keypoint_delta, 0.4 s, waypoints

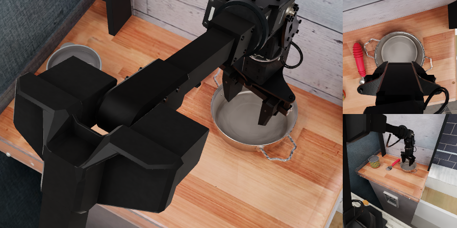R 95 564 372, -1 100 -1, 72 -1 -69, 46. Camera 624, 0 85 53, 100 0 0

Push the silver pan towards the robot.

R499519499498500505503500498
